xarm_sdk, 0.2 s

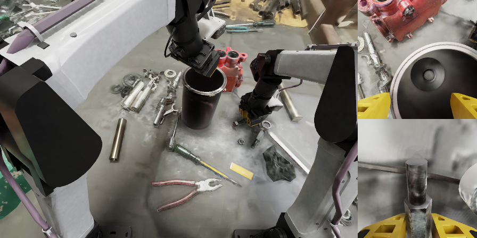R 375 -235 21, -8 0 -100, -93 -37 7, 21. L 410 -29 232, 36 -30 -88, -63 -77 1, 55. Camera 33 21 546, 54 -1 -84, 2 -100 2
right.set_servo_cartesian([375.2, -234.5, 20.6, 175.9, 1.5, -68.5])
right.set_gripper_position(189)
left.set_servo_cartesian([409.6, -28.7, 232.1, 179.4, -27.8, -39.1])
left.set_gripper_position(500)

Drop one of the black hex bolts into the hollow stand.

right.set_servo_cartesian([387.4, -233.1, 64.4, 179.9, -0.6, -66.6])
right.set_gripper_position(0)
left.set_servo_cartesian([435.9, -2.4, 255.6, 178.9, -31.9, -44.0])
left.set_gripper_position(510)
